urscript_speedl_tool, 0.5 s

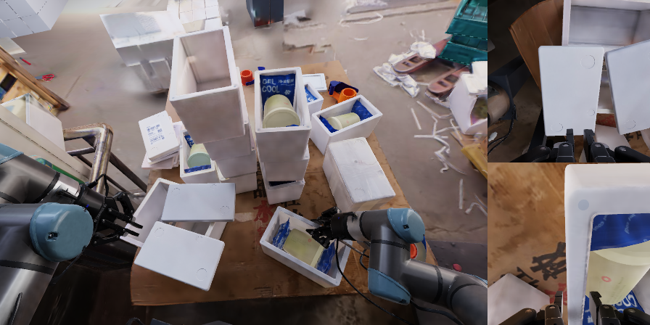R 138 779 225, -52 82 24, -51 -7 -86, 33. L -346 539 166, 36 93 -11, 29 -1 96, 15. Camera 919, -10 84 54, 99 12 0

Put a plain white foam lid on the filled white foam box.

speedl(in_tool([-0.042, 0.011, -0.052, 0.03, 0.00, -0.02]), a=5) # right
rq_move(139) # right
speedl(in_tool([0.000, 0.000, 0.000, 0.00, 0.00, 0.00]), a=5) # left
rq_move(212) # left
